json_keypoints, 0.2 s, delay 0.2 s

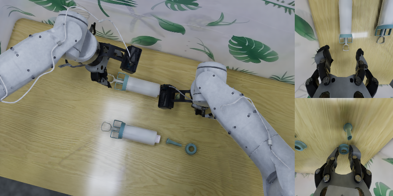R 458 -102 21, 0 0 -100, 99 14 0, 31. L 468 170 94, -2 -35 -93, -100 0 2, 76. Camera 225 -2 1170, 18 5 -98, 25 -97 0
{"right": {"points": [458.0, -102.2, 140.5, 432.4, -105.3, 20.6, 483.3, -98.3, 20.5]}, "left": {"points": [470.6, 212.3, 205.8, 420.5, 169.8, 94.6, 516.0, 169.5, 92.7]}}

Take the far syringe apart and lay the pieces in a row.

{"right": {"points": [459.5, -103.1, 133.2, 426.2, -107.5, 13.1, 493.6, -98.4, 13.3]}, "left": {"points": [470.5, 212.2, 205.9, 420.2, 169.6, 94.7, 516.3, 169.4, 92.8]}}
